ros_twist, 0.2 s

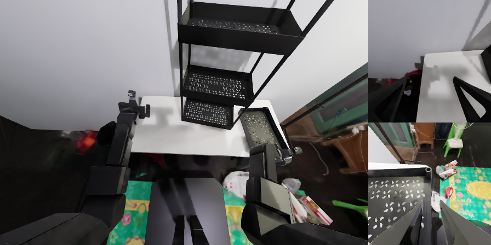R 366 -472 50, 5 -70 -71, -100 -7 0, 34. L 615 278 176, 85 10 -52, 2 -99 -16, 99. Base. Camera 218 26 685, 50 0 -87, 0 -100 0

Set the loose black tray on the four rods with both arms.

right_twist: {linear: {x: -0.003, y: 0.002, z: -0.034}, angular: {x: 0.01, y: 0.01, z: -0.01}}
right_gripper: {position: 0.036}
left_twist: {linear: {x: 0.000, y: 0.000, z: 0.000}, angular: {x: 0.00, y: 0.00, z: 0.00}}
left_gripper: {position: 0.099}
cmd_vel: {linear: {x: 0.000, y: 0.000}, angular: {z: 0.00}}
